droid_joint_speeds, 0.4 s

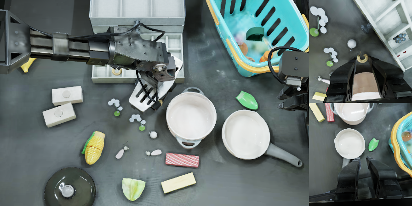R joints -6 -51 59 -2 54 4, 23 -273 146, 7 45 -89, 99 -16 0, 11. L joints 10 35 -9 1 64 -135, 75 -19 12, 1 0 -100, 80 -60 0, 24. Camera -254 -2 850, 36 -1 -93, 0 -100 1

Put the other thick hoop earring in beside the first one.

[0.00, 0.00, 0.00, 0.00, 0.00, 0.00, 0.84, 0.00, -0.06, -0.06, -0.01, 0.10, 0.00, 1.00]
